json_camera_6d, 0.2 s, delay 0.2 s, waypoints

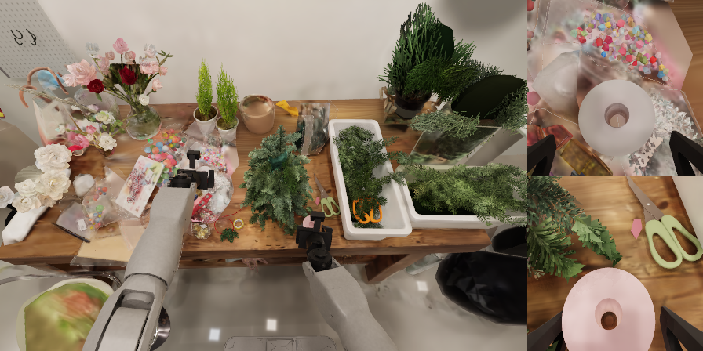R 174 186 934, 8 -32 95, 100 7 -6, 71. L -246 2 1014, 5 -16 99, 100 5 -5, 88. Base. Head 0 57. Camera 949, -1 -54 -84
{"right": {"position": [0.174, 0.186, 0.934], "rotation": [0.042, -0.947, -0.320, 0.996, 0.066, -0.063], "gripper": 0.071}, "left": {"position": [-0.246, 0.002, 1.014], "rotation": [0.044, -0.986, -0.159, 0.998, 0.052, -0.045], "gripper": 0.088}, "base": [0.000, 0.000, 0.000], "head": [0.000, 1.003]}

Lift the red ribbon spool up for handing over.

{"right": {"position": [0.174, 0.182, 0.931], "rotation": [0.046, -0.943, -0.330, 0.996, 0.068, -0.055], "gripper": 0.072}, "left": {"position": [-0.244, -0.002, 1.032], "rotation": [0.041, -0.984, -0.172, 0.997, 0.052, -0.058], "gripper": 0.090}, "base": [0.000, 0.000, 0.001], "head": [0.000, 1.003]}
